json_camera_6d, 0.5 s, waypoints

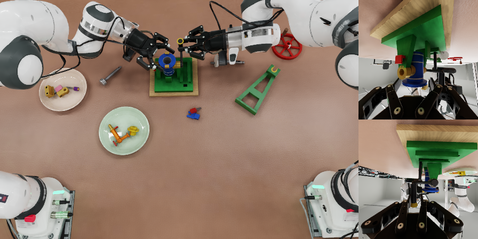R 7 -285 1032, -98 6 21, 0 96 -27, 31. L -41 -224 1037, 85 53 8, 49 -83 28, 85. Camera 1039, -2 -33 -94
{"right": {"position": [0.007, -0.285, 1.032], "rotation": [0.214, 0.259, 0.942, 0.004, 0.964, -0.266], "gripper": 0.031}, "left": {"position": [-0.041, -0.224, 1.037], "rotation": [-0.218, 0.198, 0.955, 0.488, -0.826, 0.283], "gripper": 0.085}}

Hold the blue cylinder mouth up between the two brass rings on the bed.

{"right": {"position": [0.014, -0.288, 1.036], "rotation": [0.221, 0.257, 0.941, -0.001, 0.965, -0.264], "gripper": 0.030}, "left": {"position": [-0.041, -0.222, 1.039], "rotation": [-0.225, 0.196, 0.954, 0.489, -0.824, 0.285], "gripper": 0.086}}
